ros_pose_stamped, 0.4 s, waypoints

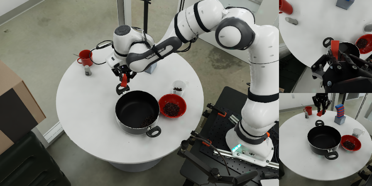R 651 43 216, 2 1 -100, -93 -37 -2, 29. Camera 170 679 1243, 30 -48 -82, -85 -53 1
pose: {position: {x: 0.6514, y: 0.0428, z: 0.2161}, orientation: {x: -0.827, y: 0.562, z: -0.005, w: 0.009}}
gripper: {position: 0.0289}

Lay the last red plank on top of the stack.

pose: {position: {x: 0.6615, y: -0.0897, z: 0.2536}, orientation: {x: -0.762, y: 0.648, z: 0.002, w: -0.001}}
gripper: {position: 0.0003}
